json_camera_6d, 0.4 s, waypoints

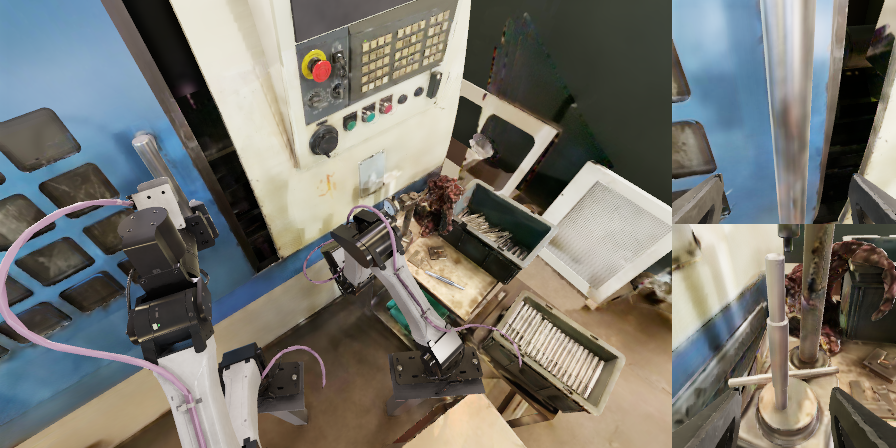R 129 52 1056, 62 -54 57, 78 51 -36, 47. L -282 -19 586, -38 -54 75, 91 -36 21, 66. Camera 1046, -3 -56 -83
{"right": {"position": [0.129, 0.052, 1.056], "rotation": [0.100, -0.668, -0.738, 0.782, 0.511, -0.357], "gripper": 0.047}, "left": {"position": [-0.282, -0.019, 0.586], "rotation": [-0.158, -0.761, -0.629, 0.911, -0.359, 0.205], "gripper": 0.066}}

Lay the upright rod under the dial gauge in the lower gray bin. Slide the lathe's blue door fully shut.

{"right": {"position": [0.156, 0.024, 1.085], "rotation": [0.097, -0.666, -0.740, 0.796, 0.498, -0.344], "gripper": 0.046}, "left": {"position": [-0.303, -0.057, 0.630], "rotation": [-0.147, -0.751, -0.644, 0.910, -0.358, 0.209], "gripper": 0.066}}
